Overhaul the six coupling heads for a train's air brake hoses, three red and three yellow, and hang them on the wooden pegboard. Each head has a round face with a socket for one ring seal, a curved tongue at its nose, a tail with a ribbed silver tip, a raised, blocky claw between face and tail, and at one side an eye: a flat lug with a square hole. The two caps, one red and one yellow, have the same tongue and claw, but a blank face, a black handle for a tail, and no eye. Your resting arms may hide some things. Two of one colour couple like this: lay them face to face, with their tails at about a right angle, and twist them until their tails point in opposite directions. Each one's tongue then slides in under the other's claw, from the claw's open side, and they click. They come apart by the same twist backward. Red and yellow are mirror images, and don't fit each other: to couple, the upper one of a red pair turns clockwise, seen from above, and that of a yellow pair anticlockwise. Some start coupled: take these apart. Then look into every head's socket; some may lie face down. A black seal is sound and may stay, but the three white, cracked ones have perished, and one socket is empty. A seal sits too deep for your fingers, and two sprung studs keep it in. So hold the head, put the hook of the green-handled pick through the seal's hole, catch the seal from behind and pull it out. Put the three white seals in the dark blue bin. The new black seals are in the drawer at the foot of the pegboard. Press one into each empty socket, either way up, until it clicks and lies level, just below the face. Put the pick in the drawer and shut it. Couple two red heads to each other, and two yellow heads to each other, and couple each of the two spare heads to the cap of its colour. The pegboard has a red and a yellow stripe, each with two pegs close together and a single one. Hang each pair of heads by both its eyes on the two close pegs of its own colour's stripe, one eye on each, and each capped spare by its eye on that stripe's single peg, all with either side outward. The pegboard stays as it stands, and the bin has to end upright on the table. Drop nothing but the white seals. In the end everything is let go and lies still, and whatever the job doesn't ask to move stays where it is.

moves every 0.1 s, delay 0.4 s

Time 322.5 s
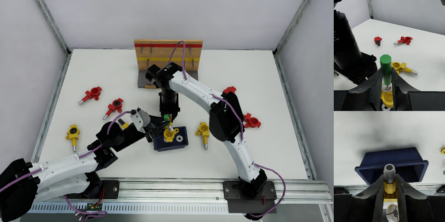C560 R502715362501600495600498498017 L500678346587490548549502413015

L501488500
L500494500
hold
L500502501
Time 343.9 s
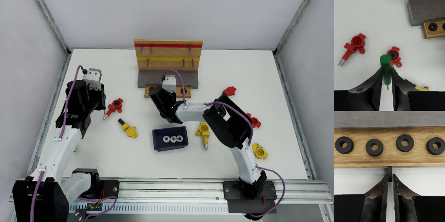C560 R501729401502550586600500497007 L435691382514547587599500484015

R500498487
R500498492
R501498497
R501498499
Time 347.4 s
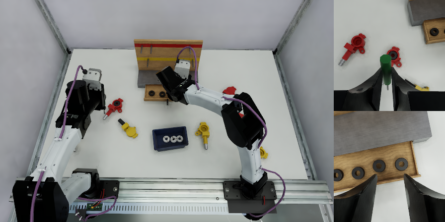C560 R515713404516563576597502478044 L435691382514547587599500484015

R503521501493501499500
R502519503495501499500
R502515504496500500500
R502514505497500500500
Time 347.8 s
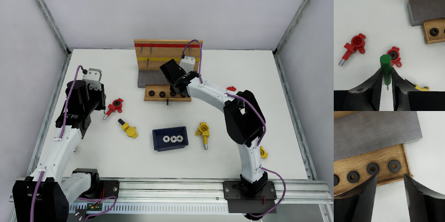C560 R519713406519568571596501473044 L435691382514547587599500484015

R501515506
R500516506
R499515505
R499513504
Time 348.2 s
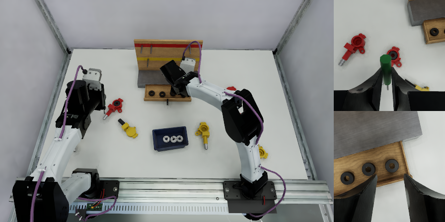C560 R520716406520570569596500472044 L435691382514547587599500484015

R499511503
R499510503
R500509503
R499505502
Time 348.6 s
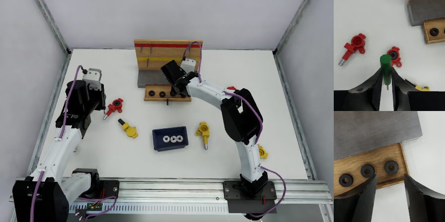C560 R520718407520570568596500472044 L435691382514547587599500484015

R499499502
R498496502
R498495502
R499496501
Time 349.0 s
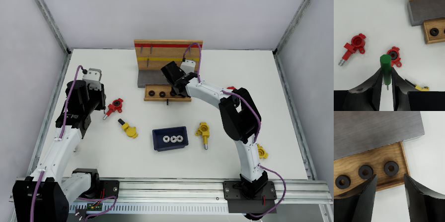C560 R520721407521572567596499472044 L435691382514547587599500484015

R500498500
hold
hold
R501501500
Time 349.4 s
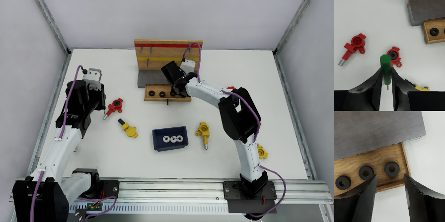C560 R520720408520571567596500472044 L435691382514547587599500484015

R501503501
R503507503
R505511505
R506515505
R506519503
R505520500
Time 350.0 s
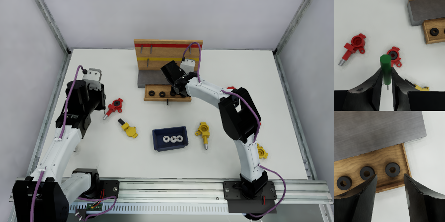C560 R519720408519571568596500472044 L435691382514547587599500484015

R504521497497500498500
R505522495497500498500
R505521494497500498500
R506521493497500498500
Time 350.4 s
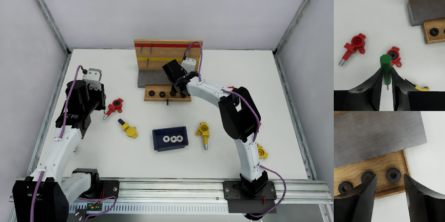C560 R520721411519570569596502472044 L435691382514547587599500484015

R506521493496500498500
R506520493496500498500
R506520493496500498500
R506518493496500498500
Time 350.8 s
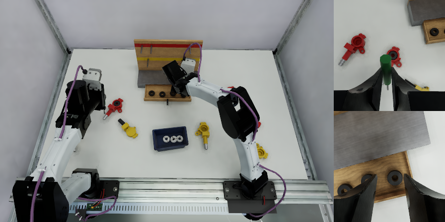C560 R520723411519570569596502472044 L435691382514547587599500484015

R506517493496500497500
R506517493496500497500
R507517493496501497500
R506515493497501498500
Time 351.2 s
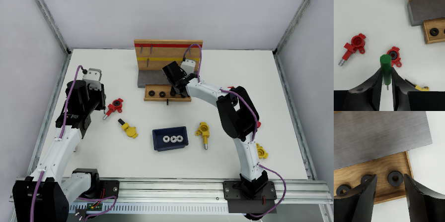C560 R519724411518570569596502472044 L435691382514547587599500484015

R505509495
R503503498
R500498501
R499497501
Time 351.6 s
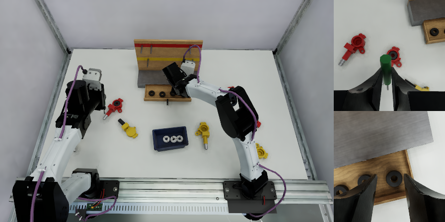C560 R520727410519571567596500472044 L435691382514547587599500484015

R499498501
R499497501
R499498501
R499498501
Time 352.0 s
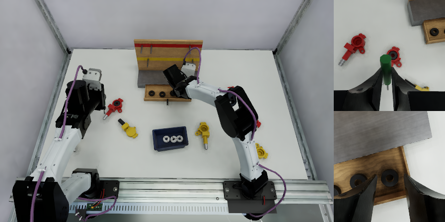C560 R521728409520572567596499472044 L435691382514547587599500484015

R499498501
R499498500
R499498500
R500498501
R500498500500500500460
R500498500500500500460
R500498500500500500470
R500498500500500500472
R500498500500500500472
R500498500500500500472
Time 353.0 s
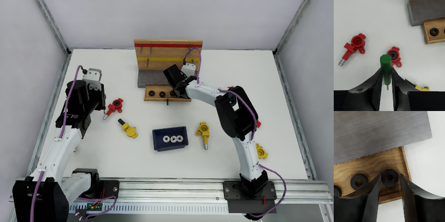C560 R521728409520572567596499472030 L435691382514547587599500484015

R499493499
R499488497
R500477493500499500490
R502465489
R514460484501495500490
R525457482502492501490
R527466481502491501490
R531476483501488501490
R532485486501487500490
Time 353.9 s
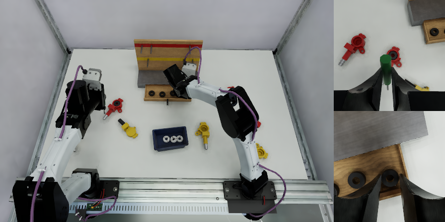C560 R522726408521573566596498472030 L435691382514547587599500484015

R535490482500484500490
R522489489501487501490
R521486491502486502490
R521486491503484502490
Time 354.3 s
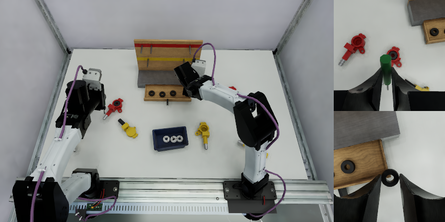C560 R533717401516572568598499478030 L435691382514547587599500484015

R530490483501483501490
R523490488502486501490
R521488490503485501490
R521491489503483501490
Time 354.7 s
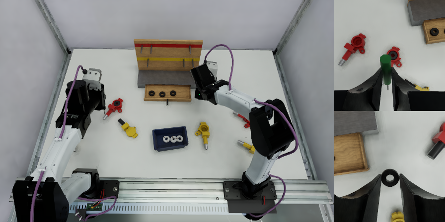C560 R543715396510573568599499487030 L435691382514547587599500484015

R529495482501482501490
R522495488502485501490
R520493489503484501490
R520496488502482501490
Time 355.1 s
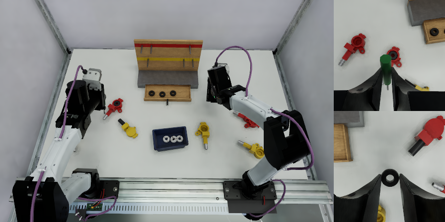C560 R553712392504572569600499495030 L435691382514547587599500484015

R527499482501481501490
R521498487502485501490
R519499485502483501490
R518502482501481501490
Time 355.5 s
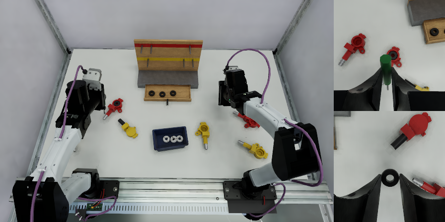C560 R563711388498573569600499504030 L435691382514547587599500484015

R526505478500479501490
R520503483500483501490
R516504482500481501490
R515506480500479501490
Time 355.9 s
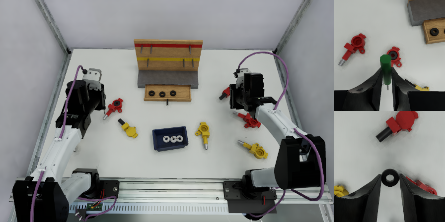C560 R574711383490572569599500514030 L435691382514547587599500484015

R521508477500479502490
R517506480500483502490
R509507482501482502490
R503508485501482502490
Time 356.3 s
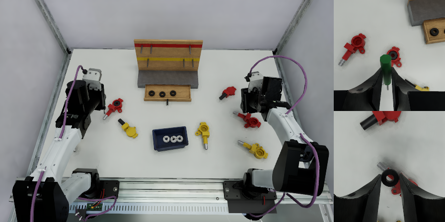C560 R585711379485572568597499523030 L435691382514547587599500484015

R504508486501483503490
R505509487500486503490
R500509490500487504490
R495508494501488504490
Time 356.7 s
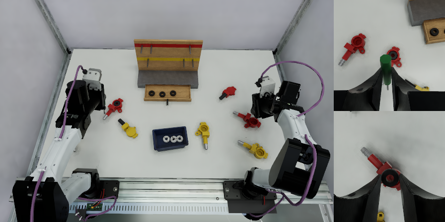C560 R595712374480572566595498531030 L435691382514547587599500484015

R493507497501490504490
R492508499501491504490
R492510498501493504490
R492510499501494504490
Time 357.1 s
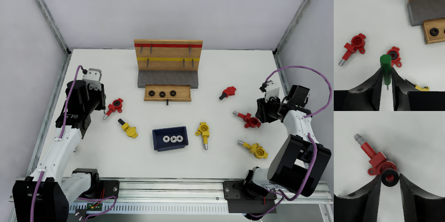C560 R599715371476573564593498537030 L435691382514547587599500484015

R492511499502495504490
R492509499502495504490
R492508500502495504490
R492505501502495504490
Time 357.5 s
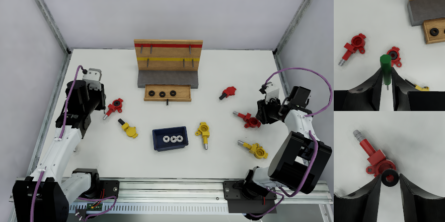C560 R600716371474573563592498540030 L435691382514547587599500484015

R492504501502495504490
R491504500502495504490
R491503500502495504490
R492503500501496504490
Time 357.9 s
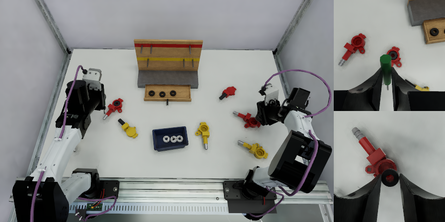C560 R600718370474573563591498540030 L435691382514547587599500484015

R494502500501497503490
R497501500
hold
hold
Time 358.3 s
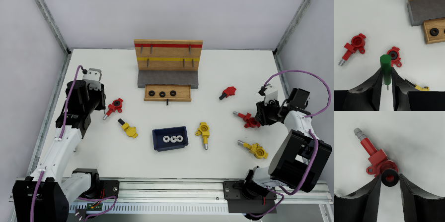C560 R598719370471572563590500543030 L435691382514547587599500484015

hold
hold
R500502500
R500504501
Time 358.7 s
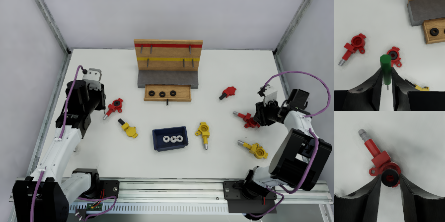C560 R597719370468571563590501545030 L435691382514547587599500484015

R499508502
R499510502
R499509502
R500508502
R501508502
R500507501
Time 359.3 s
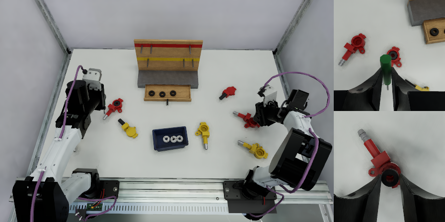C560 R597721371468571563589501545030 L435691382514547587599500484015

R500506501
R500505501
R500504502
R500505500
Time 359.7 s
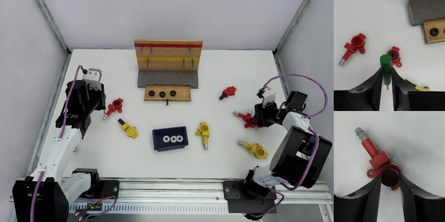C560 R598723371468571563589501545030 L435691382514547587599500484015

R500503500
R500502500
hold
hold
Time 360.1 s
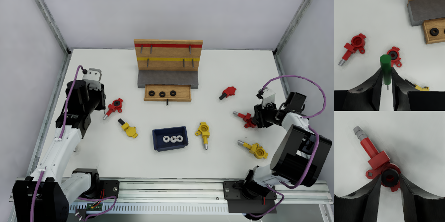C560 R598724371468571563589500545030 L435691382514547587599500484015

R499500500
R499498500
R498497500
R498497500
R498498500
R499500500
R500501500
R500502500
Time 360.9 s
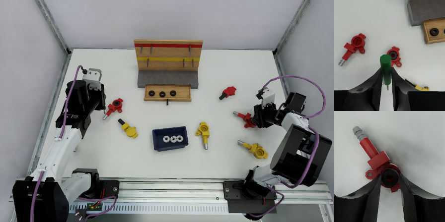C560 R597724371468571563589500545030 L435691382514547587599500484015

hold
hold
hold
hold
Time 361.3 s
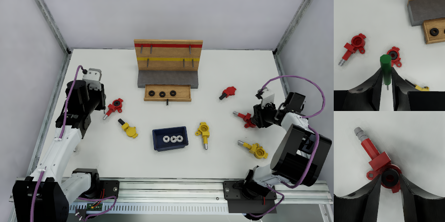C560 R597724371468571563590501545030 L435691382514547587599500484015

hold
hold
hold
hold
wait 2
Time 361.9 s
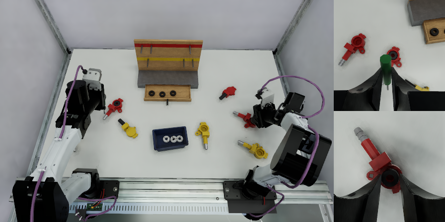C560 R597725371468571563590501544030 L435691382514547587599500484015

hold
R500501500
R500502500
R500504500
R500505500
R500506500
R500507500
R500506501
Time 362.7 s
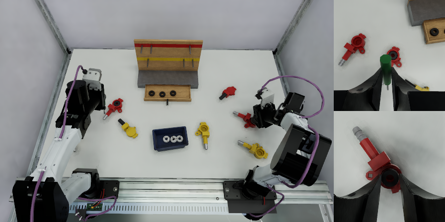C560 R597725371469571563590501544030 L435691382514547587599500484015

R500507500
R499507499
R499507497
R499507496498500501514
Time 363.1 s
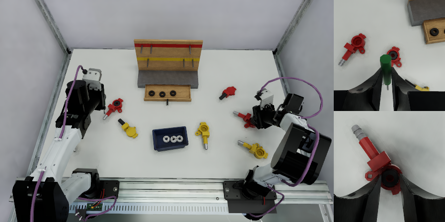C560 R597727371469571563590500544030 L435691382514547587599500484015

R499507495497500501512
R498507495497500501511
R498507494496500501500
R497507493496500501500
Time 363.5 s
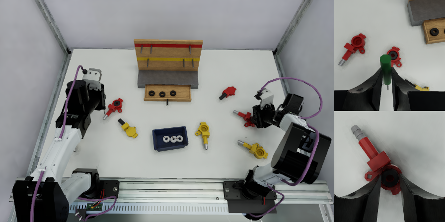C560 R598726372469570565590499544030 L435691382514547587599500484015

R497507493496500501500
R497503493496500501500
R497499493496500501500
R498490493496500501500
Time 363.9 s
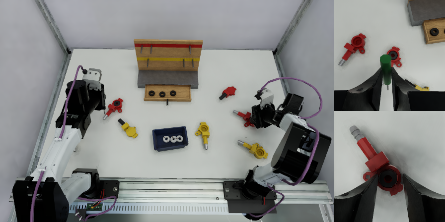C560 R598726373470570565590498544041 L435691382514547587599500484015

R498481493496500501500
R498478494494497498500
R499474498494495495500
R501474504494490489473
R503478507493486485473
R505484507490484483481
R505490504488483483500
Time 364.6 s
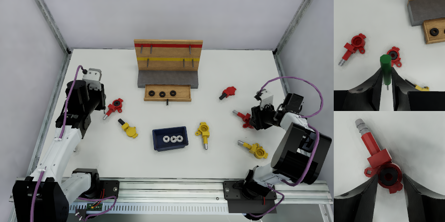C560 R596727369468574559590504544041 L435691382514547587599500484015

R506492503487483482500
R506490502488483482500
R507489503488483481500
R508489504488483481500
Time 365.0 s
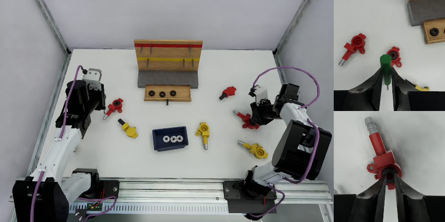C560 R595724370470585543582501557014 L435691382514547587599500484015

R508489504488482482500
R508488504488482482500
R508488504488483482500
R508487504488483482500
